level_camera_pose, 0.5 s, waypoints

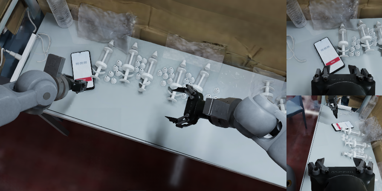R 82 881 272, -61 71 34, 26 -23 94, 81. L -219 949 377, 15 88 44, 94 1 -33, 52. Camera 1063, 0 95 32, 100 0 0
R520720318439571534526477594081 L445737344515588544594501467052

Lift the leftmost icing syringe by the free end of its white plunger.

R510721322438574527514476596075 L450742348512593534594500466038
